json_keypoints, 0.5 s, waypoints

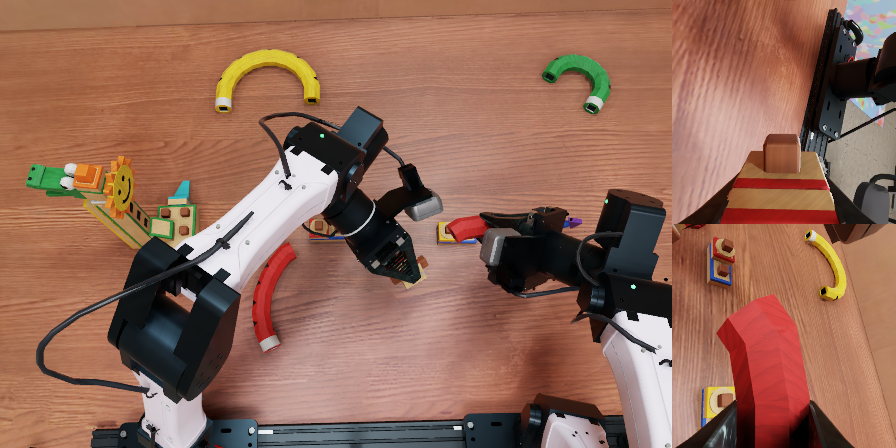R 273 -177 176, 56 66 -50, 75 -15 64, 29. L 220 -67 164, -47 -63 -62, -66 -23 72, 31. Camera 19 24 908, 34 1 -94, -2 -100 -1
{"right": {"points": [205.6, -256.6, 236.2, 254.2, -173.3, 160.7, 290.9, -180.6, 192.2]}, "left": {"points": [275.6, 8.0, 238.5, 203.1, -73.3, 182.0, 236.5, -61.7, 145.4]}}

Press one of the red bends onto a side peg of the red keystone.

{"right": {"points": [188.1, -239.9, 219.3, 244.2, -157.5, 151.8, 259.7, -160.4, 164.0]}, "left": {"points": [278.7, 6.9, 228.1, 213.3, -71.1, 163.9, 225.6, -66.6, 148.8]}}
